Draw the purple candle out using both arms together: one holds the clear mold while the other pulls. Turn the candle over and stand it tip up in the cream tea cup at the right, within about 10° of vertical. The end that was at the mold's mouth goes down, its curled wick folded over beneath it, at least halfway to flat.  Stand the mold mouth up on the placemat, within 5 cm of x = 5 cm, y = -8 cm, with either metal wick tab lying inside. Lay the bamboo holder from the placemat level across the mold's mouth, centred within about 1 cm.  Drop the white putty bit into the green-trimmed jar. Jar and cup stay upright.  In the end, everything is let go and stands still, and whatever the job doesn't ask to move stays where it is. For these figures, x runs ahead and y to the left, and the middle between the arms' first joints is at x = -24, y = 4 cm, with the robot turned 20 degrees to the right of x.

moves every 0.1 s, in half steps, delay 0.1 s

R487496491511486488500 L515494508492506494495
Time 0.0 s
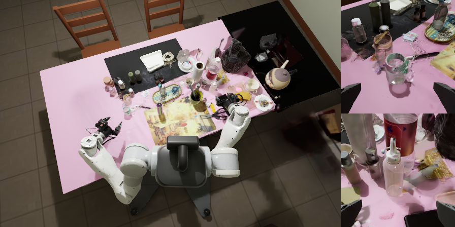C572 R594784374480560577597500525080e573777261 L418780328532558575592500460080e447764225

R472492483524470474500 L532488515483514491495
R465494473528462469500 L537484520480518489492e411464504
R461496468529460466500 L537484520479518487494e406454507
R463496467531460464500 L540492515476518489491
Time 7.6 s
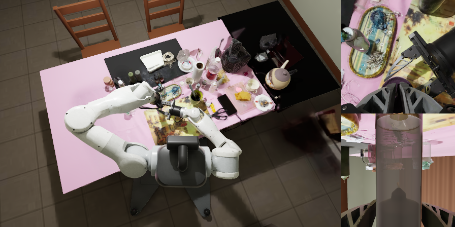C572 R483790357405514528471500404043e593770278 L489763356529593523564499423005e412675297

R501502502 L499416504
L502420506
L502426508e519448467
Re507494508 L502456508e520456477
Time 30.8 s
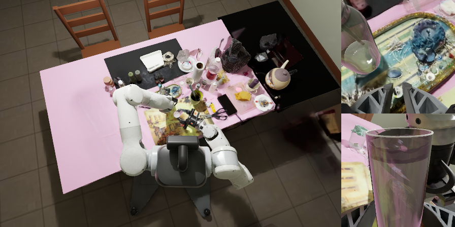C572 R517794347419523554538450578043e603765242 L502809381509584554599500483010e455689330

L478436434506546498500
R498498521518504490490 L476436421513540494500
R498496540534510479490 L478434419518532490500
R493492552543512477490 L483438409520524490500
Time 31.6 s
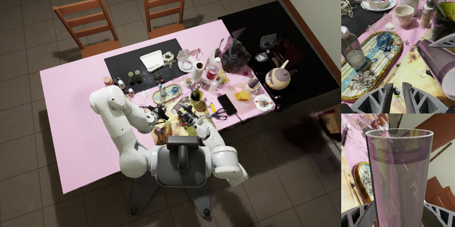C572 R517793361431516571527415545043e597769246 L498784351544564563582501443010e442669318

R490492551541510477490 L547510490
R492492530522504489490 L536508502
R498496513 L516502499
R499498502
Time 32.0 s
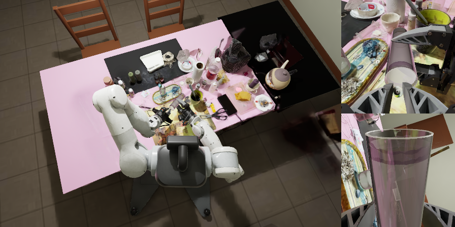C572 R516792369437508577517404524043e593772251 L505784349547561563580500441010e443673320

hold
hold
L513508509
L524516516
L525518520
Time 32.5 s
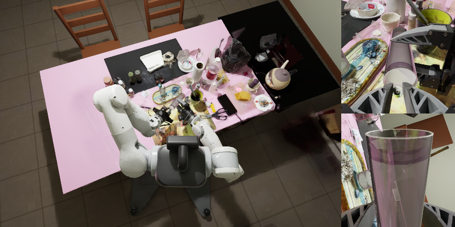C572 R516792369437508577517404524043e593772251 L506785350547562564581500441010e443674321

L521518521e498528513
L515512514e492522507
L506504507
L502500501500500500507
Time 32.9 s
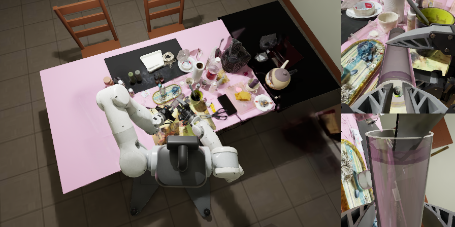C572 R516792369437508577517404524043e593772251 L510788353547562563580500441010e444678323

L500500500500500500507
L500500500500500500505
hold
hold
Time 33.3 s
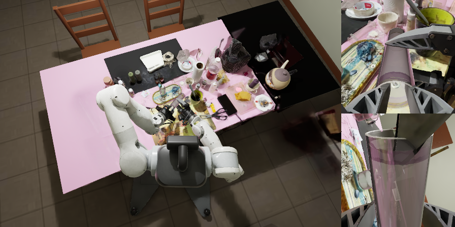C572 R516792369437508577517404524043e593772251 L510788353547562563580500440016e444678324

hold
hold
hold
hold
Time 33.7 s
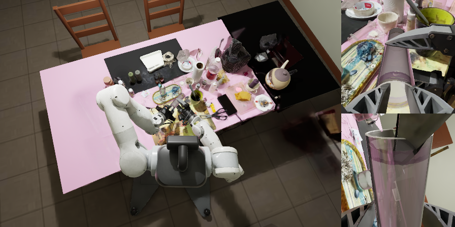C572 R516792369437508577517404524043e593772251 L510788353547562563580500440016e443678323

hold
L490492486
L479482473
R501500489482496510490 L473480473500502500500
R503502476464492519490 L471484480499506502500
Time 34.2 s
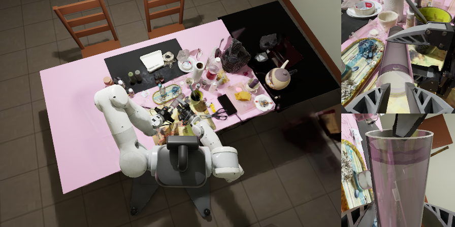C572 R515792369436509576519405527043e594772251 L507786350547562563580500440016e441676322

R507500467454490522490 L467494493495512506500e463474467
R507504460449488524490 L464500505496518507500e462472463
R507500462447488526490 L462504520496518507500
R507500462449488526490 L463508524497518509500
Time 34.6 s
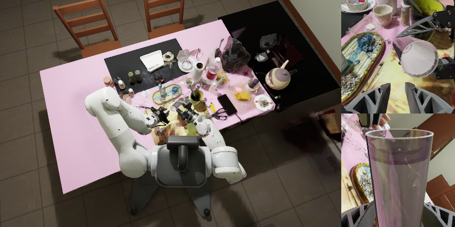C572 R516793362428522565531425559043e597770249 L501786348551566555573500432016e436671316

R506500463449488526490 L465510529497518509500
R507502462449488526490 L469514528494520508500
R507502462449488526490 L474520533496518507500
R509506462449488526490 L477526534497518509500
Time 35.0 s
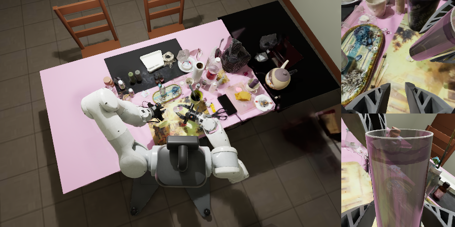C572 R516793354417528548536461585043e599769249 L495789352555571544562501422016e435669314

R509508460451488525490 L484534530496518507500
R511512459451490523490 L488536531496514507500e501528518
R510514457454490522490e493502498 L494540529495512506500e502534520
R510514457458490521490e493504496 L501536531497512503500
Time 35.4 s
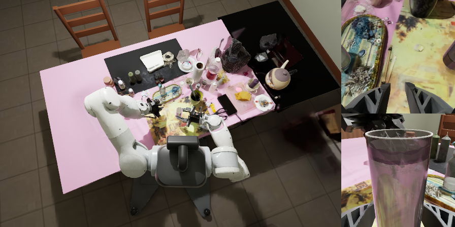C572 R518795344408527530531501595043e600768250 L492796358555576535553501415016e436672317

R505516475484496509490 L502540529497512505500
R503520495510500497490 L506538525497510505500
R499518498519500492490 L507538523497510503500
R499518496522500489490 L507538525497508503500
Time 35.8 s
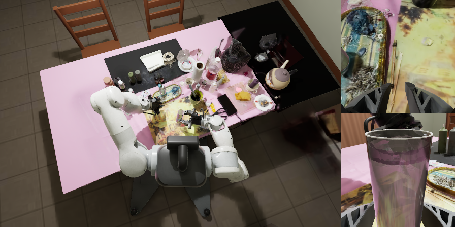C572 R519798341407525526528508596043e600769249 L492803364555578529546501411016e439679322

R499512496513500494490 L505524515
R500508494 L503508503e494510502
R501504498 Le491504498
hold
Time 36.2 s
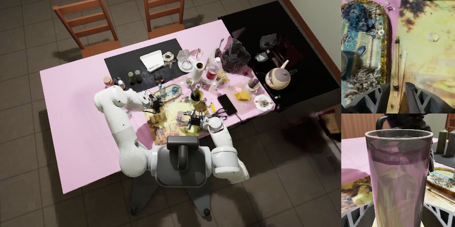C572 R519800341407526528529500596043e600768248 L493807367555579527544500410016e440683324

hold
hold
R499500498500500500528 L522512510
R499500498500500500528 L541526519
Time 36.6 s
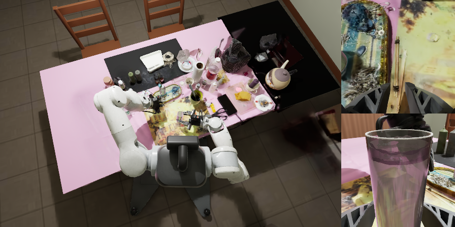C572 R519800341407526528529500596046e600768248 L493807367555579527544500410016e440684324

R499500498500500500521 L553536522
R500500500500500500505 L553540522
R525492493 L538536514
R552486484 L520530504
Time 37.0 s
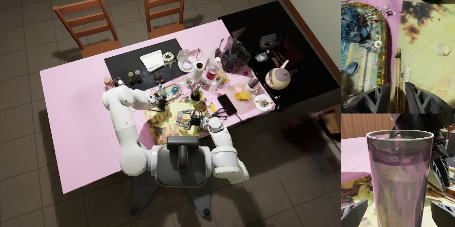C572 R519800340407526528529500596067e600768247 L503814372555579527544500410016e446691328

R577482477 L504520501
R587480470 L504512499
R581484471 L502506501
R567490474 L502504499
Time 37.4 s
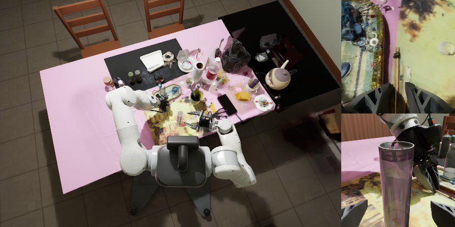C572 R534795337407525528529500596067e607763243 L504818372555579527544500410016e448694330

R537496483 L502502499500502500484
R512502492 L502500499500502500484e511498503
L502500499500500500495
hold
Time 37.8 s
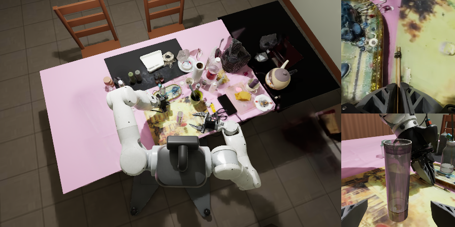C572 R541795334408526528529500596067e610759240 L504818372555579527543500410005e448694330

hold
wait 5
L502476499
L501452498
L505424494
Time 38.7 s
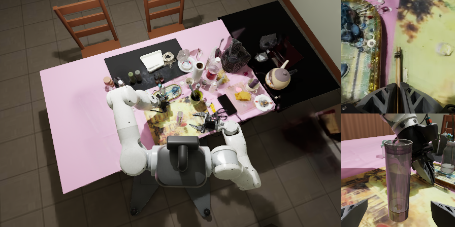C572 R541794334407526528529500596067e610759240 L505816371555579526543500410005e449691329

L507410488
L511398482
L513392479e463424453
L516392470e457428446
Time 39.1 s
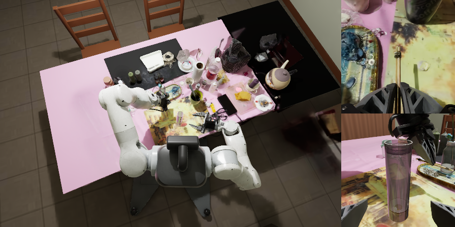C572 R541794334407526528529500596067e610759240 L506798367554580526543500410005e445677323

L523394466
L530408447
L534422433
L539448415
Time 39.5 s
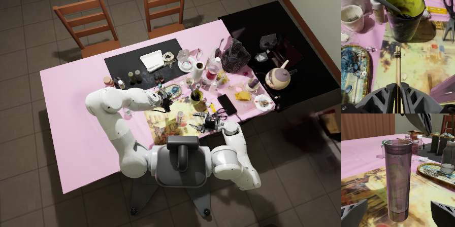C572 R541794334408526528529500596067e610759240 L510780358555580527544500410005e440664313

L543468408e482484474
L539486415e483500491
L535492429
L520498461
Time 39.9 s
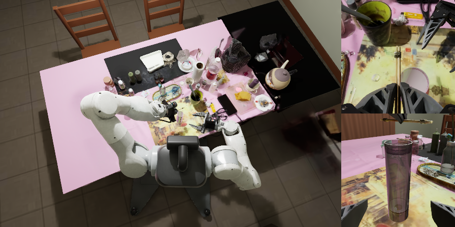C572 R541794334408526528529500596067e610759240 L517774341554579527544501410005e437660308

L508500485
hold
hold
L514512506
L526522511
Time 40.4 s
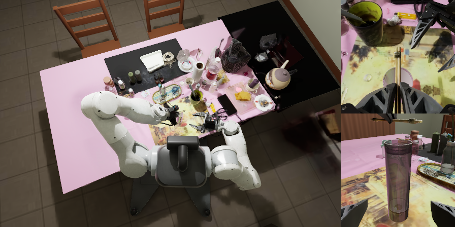C572 R541794334407526528529500596067e610759240 L519774338555579527544500410005e438660309

L521528508
L512526505
L505520503
L502512501
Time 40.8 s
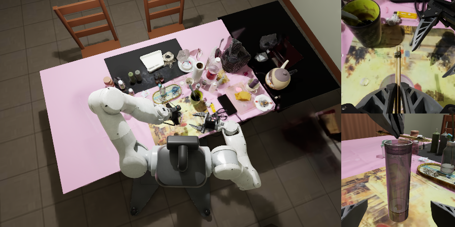C572 R541794334407526528529500596067e610759240 L523779339555579527544500410005e442663314

L501504502
hold
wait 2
L499500502500500500514
L500500500500500500513
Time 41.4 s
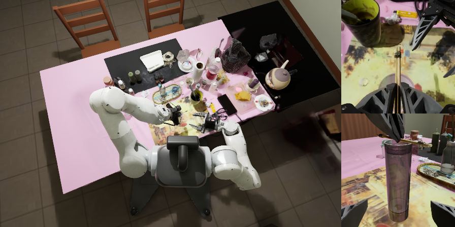C572 R541794334407526528529500596067e610759240 L523780339555579527543500410006e443664315

L500500500500500500509
hold
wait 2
L498482501
L498466499499500502500
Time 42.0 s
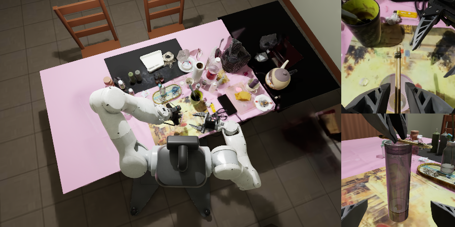C572 R541794334407526528529500596067e610759240 L523780339555579526543500410016e443663314

L488454495494500514505
L481452491489502526505
L477450492487502533508
L473452494486500538506
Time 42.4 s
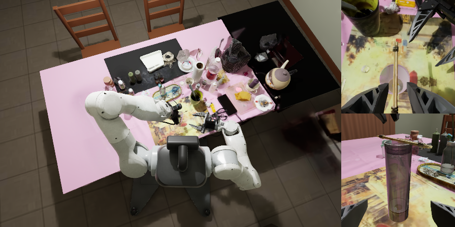C572 R541794334407526528529500596067e610759240 L518773336543588519544498410022e444656307

L474454495486502536507
L478458496487502533505e533474478
L490474501495500518500e516488491
L503490503
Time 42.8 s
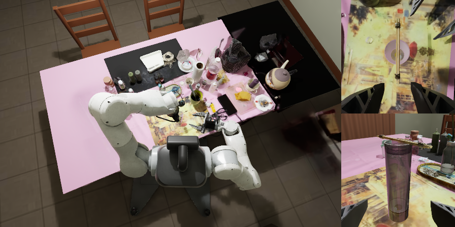C572 R541794334407526528529500596067e610759240 L513765334519598509543500410030e450649301

hold
hold
hold
hold
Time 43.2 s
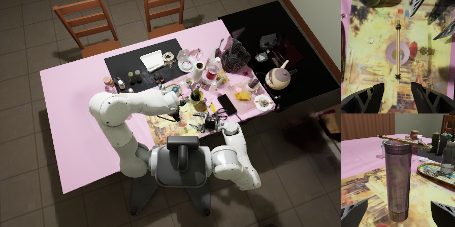C572 R541794334407526528529500596067e610759240 L513765334519598509543500410030e451648301

hold
hold
hold
hold
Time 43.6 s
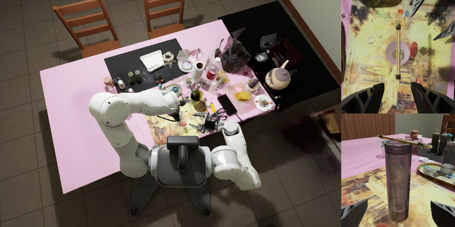C572 R541794334407526528529500596067e610759240 L513765335519598509543500410030e451648301

hold
hold
hold
hold
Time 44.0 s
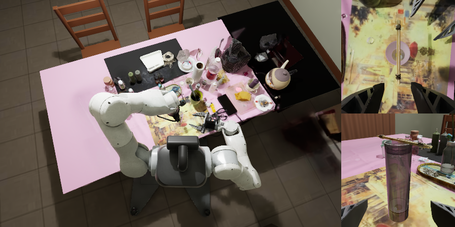C572 R541794334407526528529500596068e610759240 L513765335519598509543500410030e451648301

done
